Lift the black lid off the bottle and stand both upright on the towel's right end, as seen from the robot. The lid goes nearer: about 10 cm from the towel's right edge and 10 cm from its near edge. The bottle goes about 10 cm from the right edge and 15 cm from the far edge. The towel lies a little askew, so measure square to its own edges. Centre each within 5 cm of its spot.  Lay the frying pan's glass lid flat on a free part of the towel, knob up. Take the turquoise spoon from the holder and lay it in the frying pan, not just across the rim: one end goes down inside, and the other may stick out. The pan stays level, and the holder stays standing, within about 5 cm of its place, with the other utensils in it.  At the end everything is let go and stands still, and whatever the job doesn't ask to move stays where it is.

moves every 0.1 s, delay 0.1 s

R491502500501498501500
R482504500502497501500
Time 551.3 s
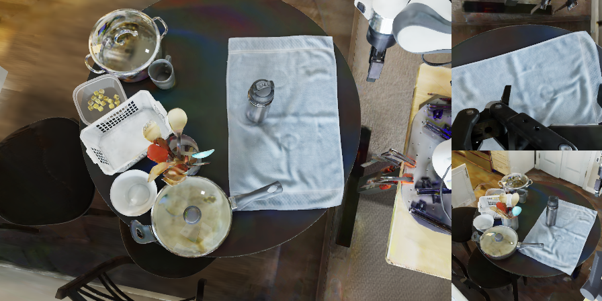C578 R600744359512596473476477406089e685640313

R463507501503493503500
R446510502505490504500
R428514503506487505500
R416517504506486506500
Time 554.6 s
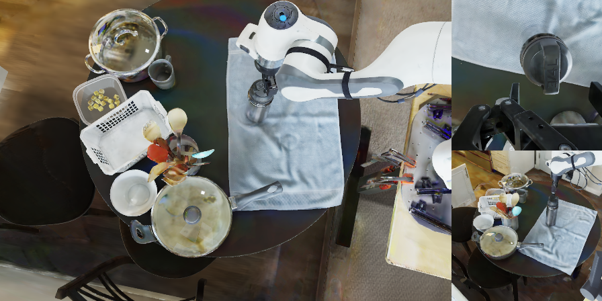C578 R527767361499600500526500403065e633661319

R503534497500496500484
R504532496499497500494
R505525496
R505518496499498500500
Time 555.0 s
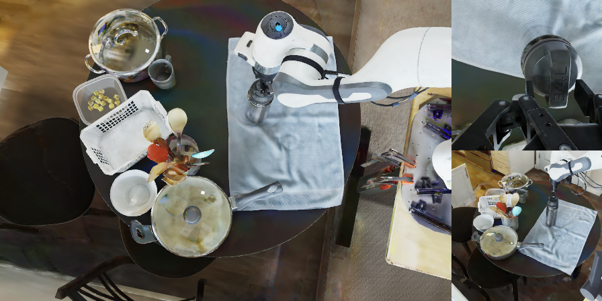C578 R527777361500600501529501404048e631664320

R505509496
R504504496
R504501496
R504500496
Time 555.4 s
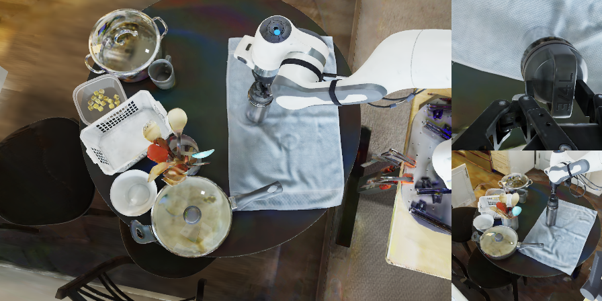C578 R527780361500600501530501405048e629665320

R505500496
R505500496
R505500496
R505499496
R504498497
R503497498
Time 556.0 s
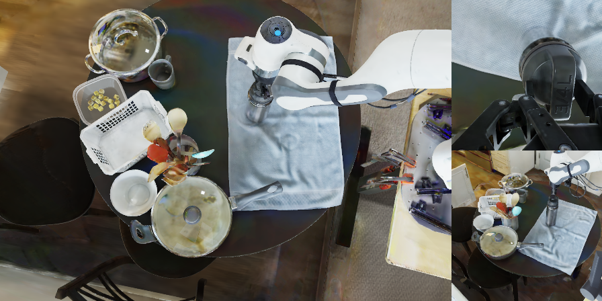C578 R527781361500600500530500405048e630665320

R503496499
R502497499
hold
hold
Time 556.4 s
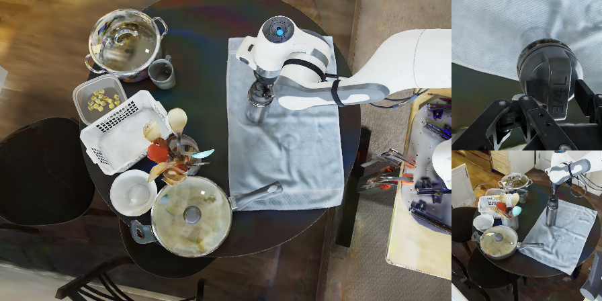C578 R528779360500600500530500405048e630664320

hold
hold
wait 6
R499501501500500500460
R499500501500500500460
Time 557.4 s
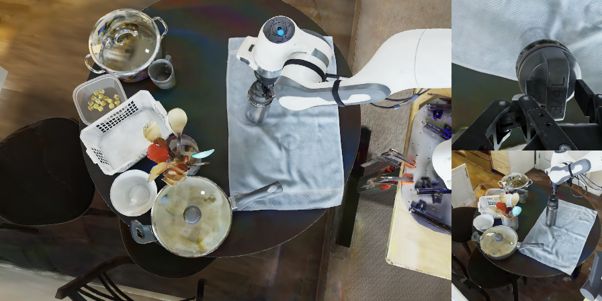C578 R528779360500600500530500405045e631664320

R499500501500500500460
R499500501500500500465
R499501501500500500475
R499500501500500500480
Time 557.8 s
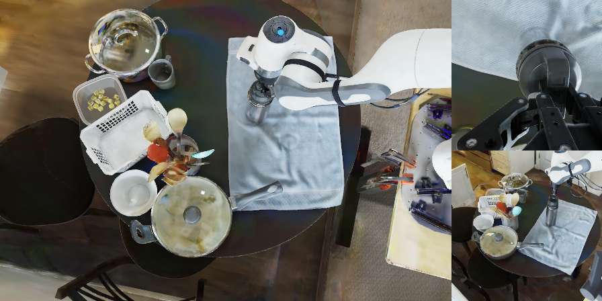C578 R528779360500600500530500405020e631664320

R499500501500500500480
R499501501500500500480
R499500501
R499500500
R499500500
R499500500
R499500500
R499500500
R499500500
R499491500
R499482500
R500470502
R504460503
R518459512
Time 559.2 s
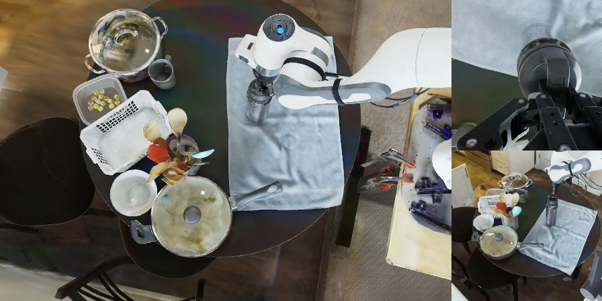C578 R527777361498600500530501405020e631663320

R530462522
R548474537500501497490
R563485548500502497490
R573498553499502497490
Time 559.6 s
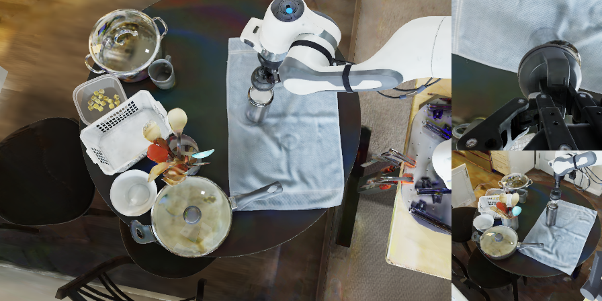C578 R533768371497600500529501404020e636659322

R577505553499502497490
R574516550
R568524546500502500490
R561537539
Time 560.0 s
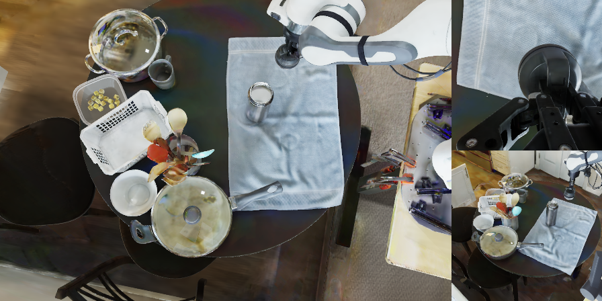C578 R553772391500600500527500404020e642657327

R555547535500502501490
R548557531
R543564530500502500490
R538568529
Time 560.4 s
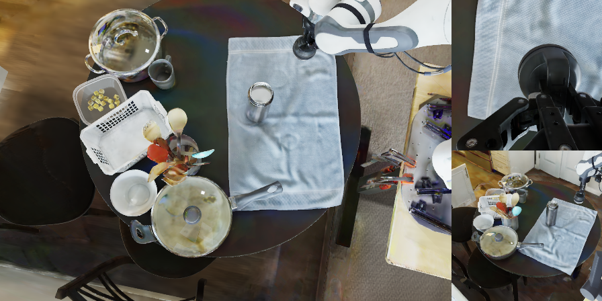C578 R568788402500600500525500403020e642659333

R534569528500502500490
R526566522
R519563517
R510555510
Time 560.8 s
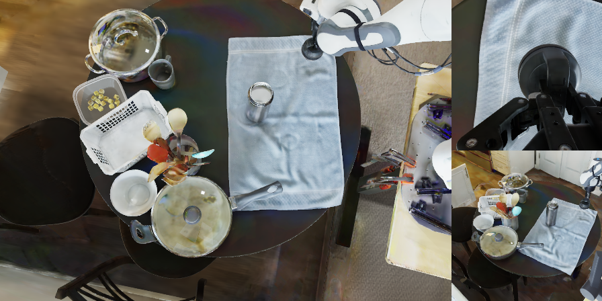C578 R578806410500600500523500403020e637666340

R503548506
R497537504
R494530503
R494521503
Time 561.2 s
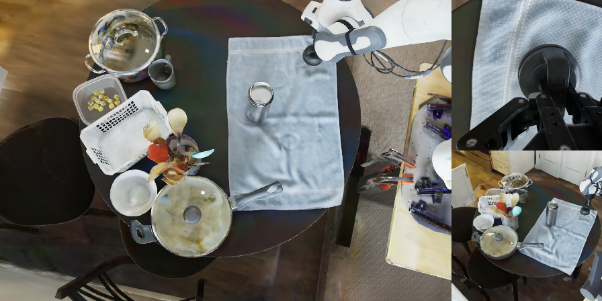C578 R581822412501600500523499403020e633675346

R494515502
R495510502
R496508502
R496505502
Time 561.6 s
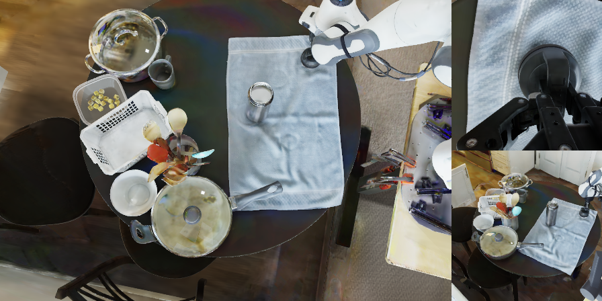C578 R580827412500600500523500403020e631678348

R497502501
R497500501
R497500500
R497500500
R497500500
R498500500
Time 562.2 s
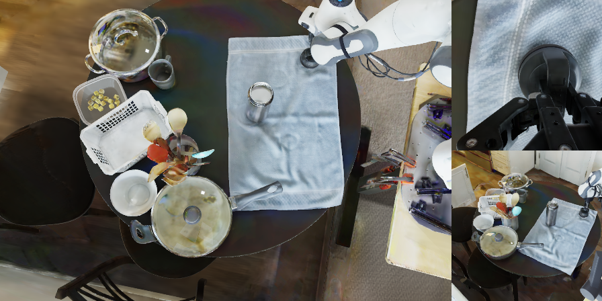C578 R580828412500600500523500403020e631679348

hold
hold
hold
hold
R500499500500501500540
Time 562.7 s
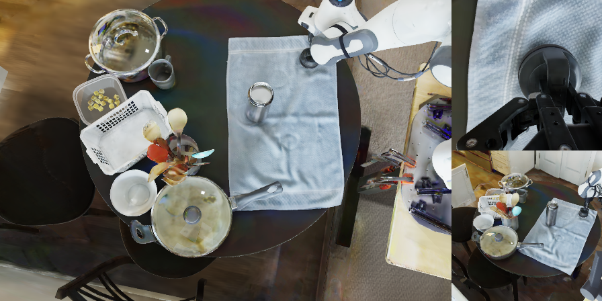C578 R580828412500600500523500403020e631679348

R500499500500501500540
R500499500500501500540
R500499500500500500540
R501490500500500500540
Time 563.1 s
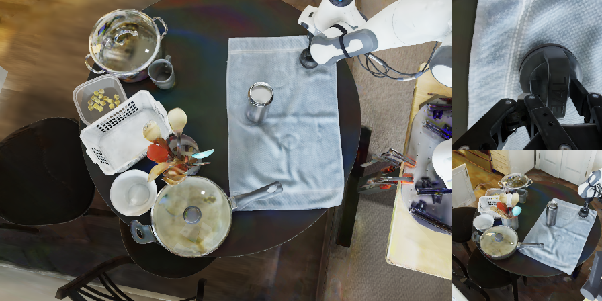C578 R579828412499600500523500403049e631679348

R501481499500500500539
R500460498500500499530
R500441496500501499520
R496424485499501498510
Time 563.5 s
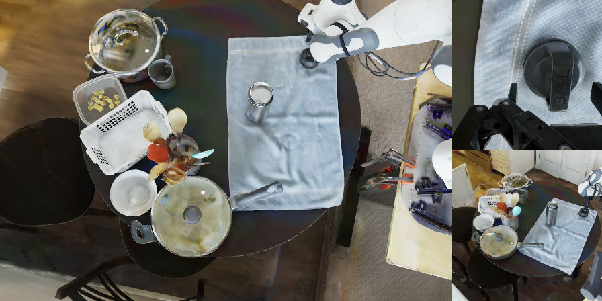C578 R577822414497600501523502403088e632676346

R492414474499501497500
R485415459499502496500
R480421448499502496500
R476430442499503496500
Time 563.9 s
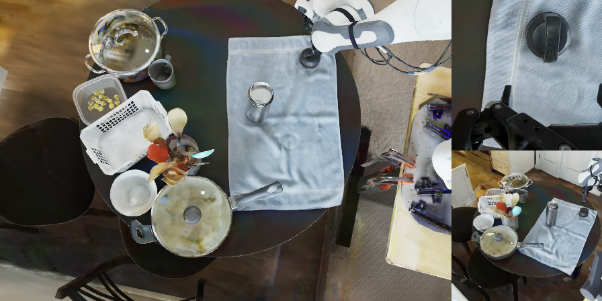C578 R568799409496600501523502403089e637665338

R475438440499503495500
R472448440499504495500
R469456441500504495500
R463467441500504495500
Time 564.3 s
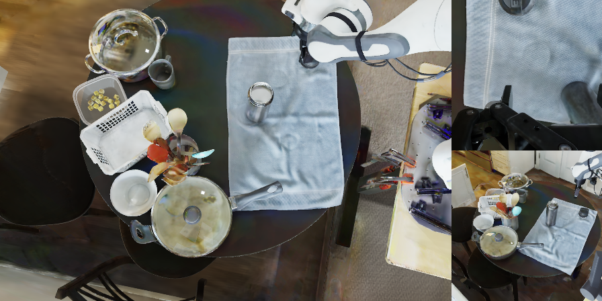C578 R554782391495600499522500403089e640659329

R459476442501504495500
R459487445501504495500
R460495450501504495500
R465505459502504494500
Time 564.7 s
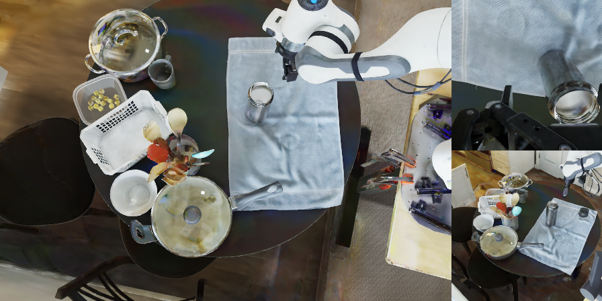C578 R539776372495600498521499402089e638658323

R469512467502504494500
R476518477502503494500
R482520483502503495500
R489517491502503495500
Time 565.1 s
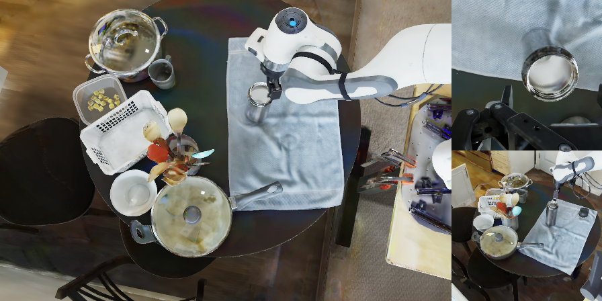C578 R530780362496600498520499402089e633662320

R494514495502503495500
R498507499502503496500
R500503500502502496500
R502500501502502496500
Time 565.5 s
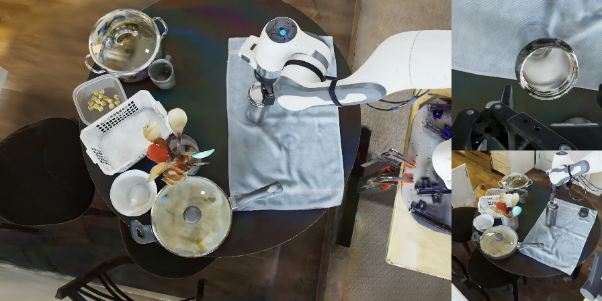C578 R527783360497600498520499402089e630665320

R503499500502502496500
R504499500502502496500
R505500500502502496500
R505500500502502496500
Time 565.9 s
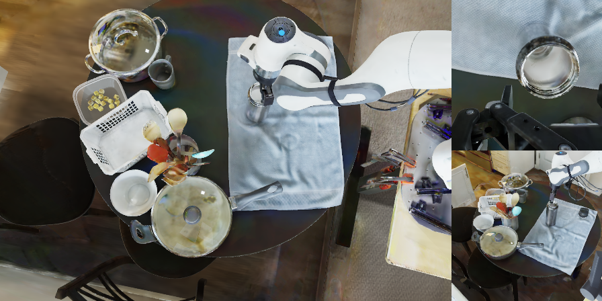C578 R527783360497600498519499402089e629665320

R503500501502501497500
R502500501
R501500502
R501500502
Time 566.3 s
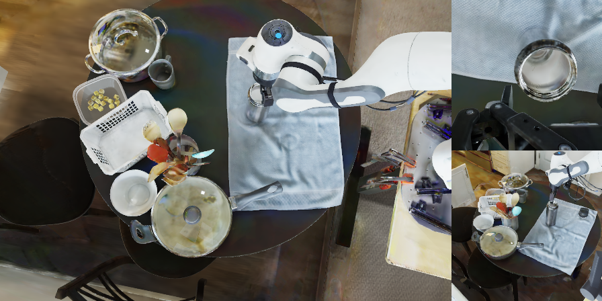C578 R528783360500600500518500402089e629665320

hold
hold
hold
hold
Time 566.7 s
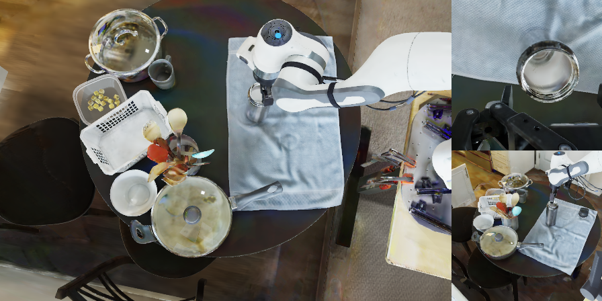C578 R528783360500600500518500402089e628666320

hold
R500507500
R500513500
R500521500
R499527500
R497528501
R494527501500500503500
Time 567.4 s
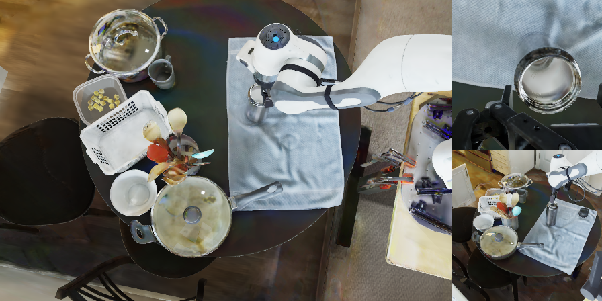C578 R530789360503600500518499402089e627668320

R493521500500500504500
R493515499500500504500
R493508498499500504500
R493504498499500504500
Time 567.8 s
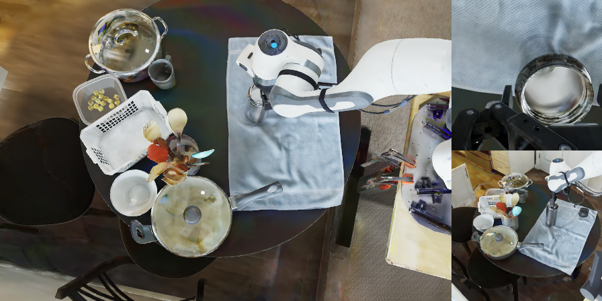C578 R530795361503600501518500402089e625670320

R493502498499500504500
R493501498499500504500
R493501498499500504500
R493501498499500504500
R495502498499500503500
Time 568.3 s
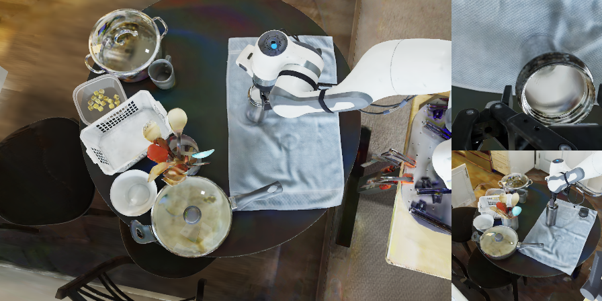C578 R529795361502600501518501402089e625670320

R498502498
R500502499
hold
R502500500
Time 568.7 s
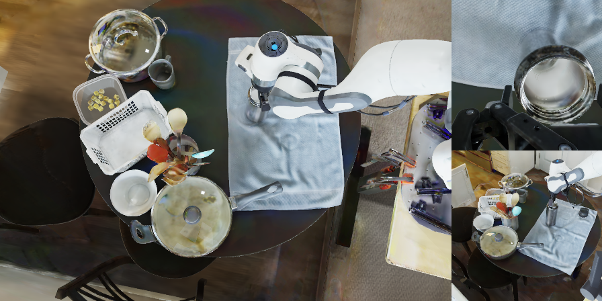C578 R527795361500600501517501401089e624671320

R502500500
R502500499
R502499499
R502499499
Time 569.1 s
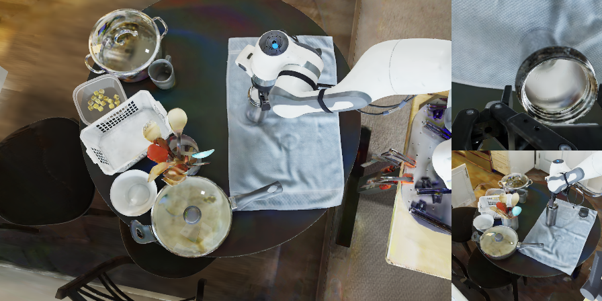C578 R528795361500600500518500402089e624671321

R502499499
R501498499
R501498499
R501498499500500500460
R501497499500500500460
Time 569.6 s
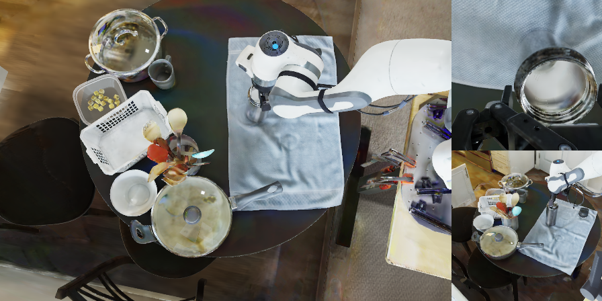C578 R528796361500600500518500402086e624671321

R501497499500500500460
R502499500500500500460
R503502500500500499460
R502501500500500499460
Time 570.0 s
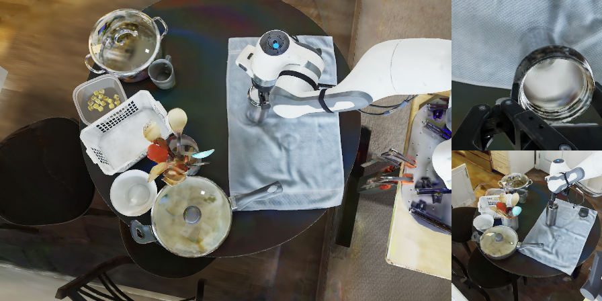C578 R527795360499600500518500402075e625670321

R502501500500500499460
R502501500
R502501500
R502501500
R502501500
R502501500
R502501500
R502501500
R502501500
R502492500
R502483500
R503469506
R503456512
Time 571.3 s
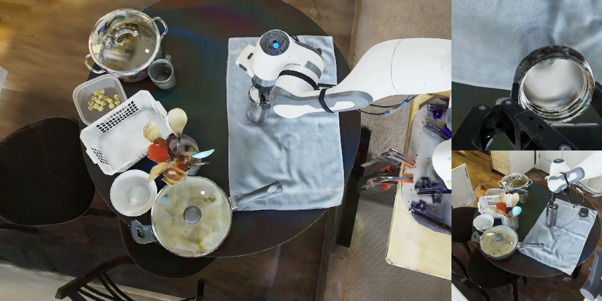C578 R529794360501600499518499402075e626669321

R503454534
R505458553
R507469572
R508479584
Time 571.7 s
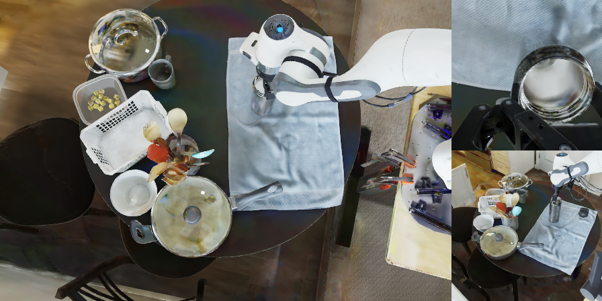C578 R533786371501600499517499402075e628667324

R506485586
R502489584
R496494576
R492497569
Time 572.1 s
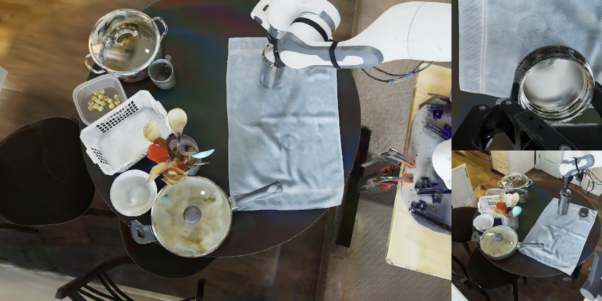C578 R540783395502600500517499401075e630669332

R488506554
R485515542
R483519527
R481519517
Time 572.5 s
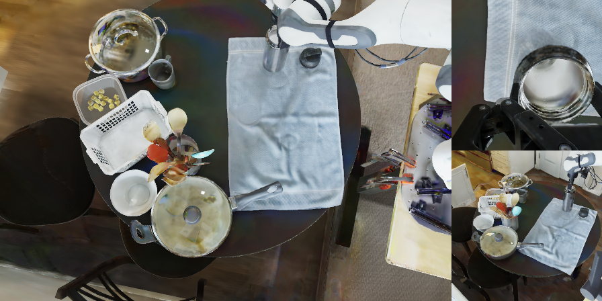C578 R543788408502600499517499402075e628675339

R480514511500499503490
R479508509501500504490
R479503510501500505490
R479501510502500505490
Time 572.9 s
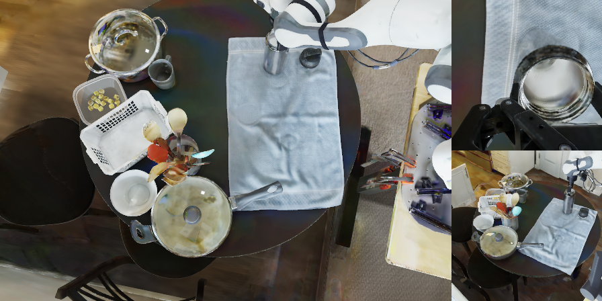C578 R543794409504600498518498402075e626679340

R480500510502500505490
R481500510502500505490
R481500510502500505490
R481500510502500505490
R481500510502500505490
R481500510502500505490
R483500509501500504490
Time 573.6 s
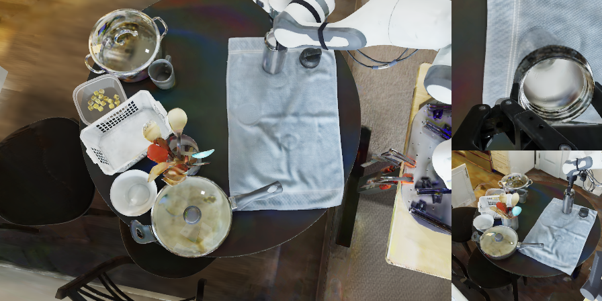C578 R541794410502600499517499402075e625680341

R488500507
R493500504
R497499502
hold
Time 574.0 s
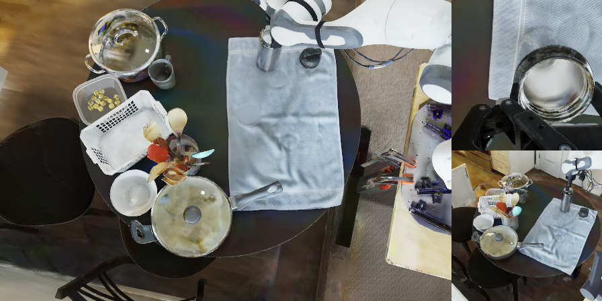C578 R537794412499600500517500402075e625682342

R501499498
R502499498
R502499498
R502499498
R502499498
R502499498
R502499498
R502499498
R502499498500500499514
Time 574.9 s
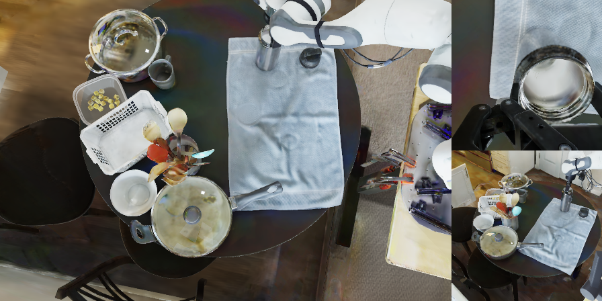C578 R537794412499600500517500402075e625682342

R502499498500500499514
R502499498500500499514
R502498498500500499508
R503489498
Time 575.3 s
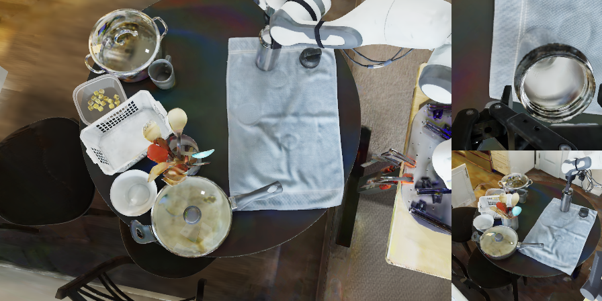C578 R537794412499600500518500402089e625682342

R503479498
R501461492500500500500
R501446486
R499451461500500503500
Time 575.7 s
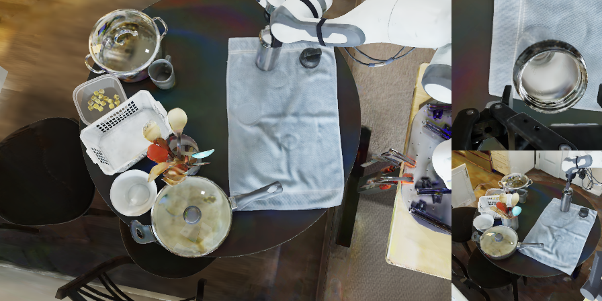C578 R536787410498600499518499402089e626678340

R499463438500500505500
R501482417499501506500
R501494407499502507500
R502501405499503508500
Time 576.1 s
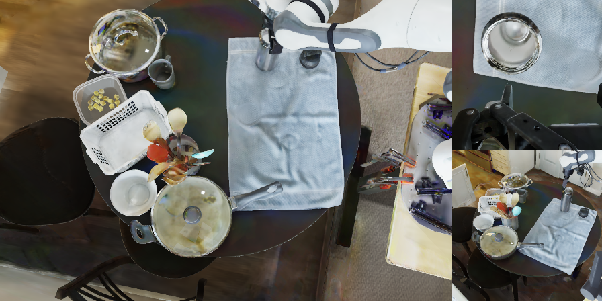C578 R532777391494600497521498402089e631668332

R504501408500503509500
R505500411500504510500
R505498412500504510500
R505497413499504510500
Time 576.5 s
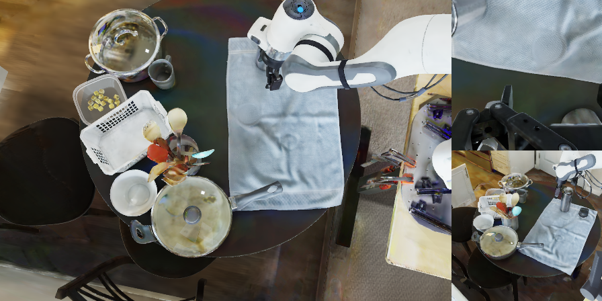C578 R529778363486599495522499402089e635660322

R504496414499504510500
R503496415499504511500
R502496416499504511500
R501496417499504510500
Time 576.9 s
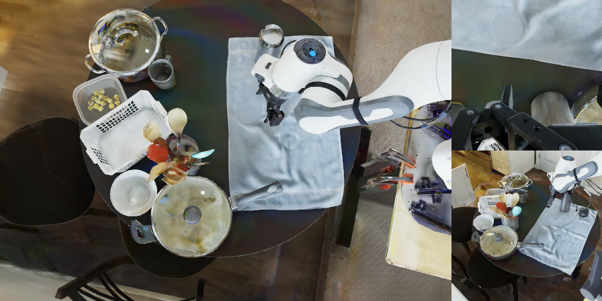C578 R527778336477597493522499403089e640655314

R500496417499504510500
R499496418499504510500
R498497418499504511500
R493498420499504510500
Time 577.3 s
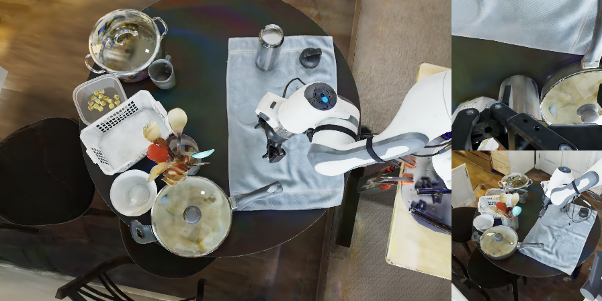C578 R525777312470595492522499403089e642653308

R487499421499503510500
R473502427500503509500
R460507433500503508500
R441514445501503507500
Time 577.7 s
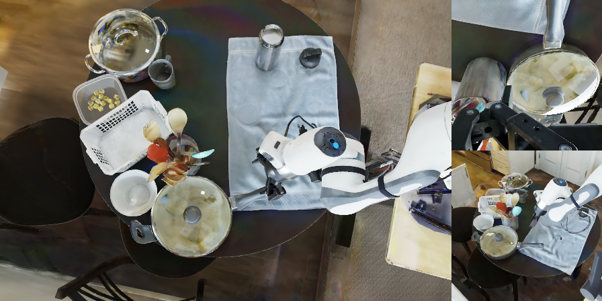C578 R521776283462592490522498403089e640655299

R425519454501503506500
R412525467501503505500
R406530474502503504500
R412540482502502502500
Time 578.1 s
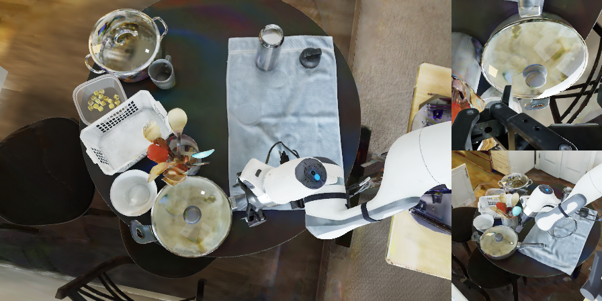C578 R502779269458590489522498402089e629666292

R419547486502502501500
R434552489
R446554492502502501500
R458548495502502501500
